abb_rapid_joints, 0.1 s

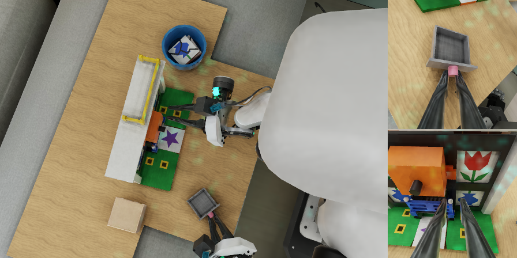R joints -17 -9 43 5 15 -33 7, 303 -37 107, 95 17 -27, 17 -99 0, 16. L joints 4 50 -44 -6 -52 -8 -4, 159 133 42, 56 -64 -53, -48 -77 42, 10. Camera 202 130 955, 6 -17 -98, -94 -34 0
T_ROB_R: MoveAbsJ [-16.6,-9.0,42.7,5.4,15.0,-33.3,6.9], vmax, fine, tool0;
T_ROB_R: g_MoveTo 16.2;
T_ROB_L: MoveAbsJ [4.0,49.9,-43.6,-5.9,-52.1,-8.2,-3.9], vmax, fine, tool0;
T_ROB_L: g_MoveTo 9.9;

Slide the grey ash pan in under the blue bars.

T_ROB_R: MoveAbsJ [-15.2,-9.4,39.9,-1.6,11.8,-32.3,15.6], vmax, fine, tool0;
T_ROB_R: g_MoveTo 16.7;
T_ROB_L: MoveAbsJ [3.5,46.6,-43.5,-7.3,-52.0,-3.0,-2.6], vmax, fine, tool0;
T_ROB_L: g_MoveTo 0.0;
